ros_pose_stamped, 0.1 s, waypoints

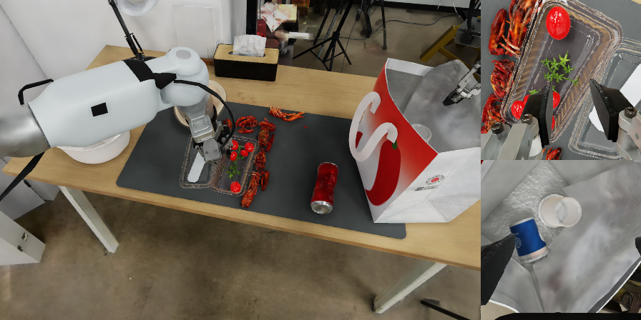R 702 -359 337, 33 4 -94, 81 -52 26, 98. L 600 121 100, 12 -17 -98, -43 88 -21, 32. Camera 136 -28 753, 58 12 -80, 20 -98 0
right_pose: {position: {x: 0.7022, y: -0.3588, z: 0.3373}, orientation: {x: 0.857, y: 0.487, z: 0.154, w: 0.065}}
right_gripper: {position: 0.0982}
left_pose: {position: {x: 0.6005, y: 0.1215, z: 0.0998}, orientation: {x: -0.226, y: 0.968, z: -0.098, w: 0.041}}
left_gripper: {position: 0.0315}

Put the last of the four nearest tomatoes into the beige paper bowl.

right_pose: {position: {x: 0.7028, y: -0.3594, z: 0.3363}, orientation: {x: 0.858, y: 0.488, z: 0.147, w: 0.062}}
right_gripper: {position: 0.0983}
left_pose: {position: {x: 0.5814, y: 0.1053, z: 0.1018}, orientation: {x: -0.185, y: 0.978, z: -0.093, w: 0.034}}
left_gripper: {position: 0.0312}
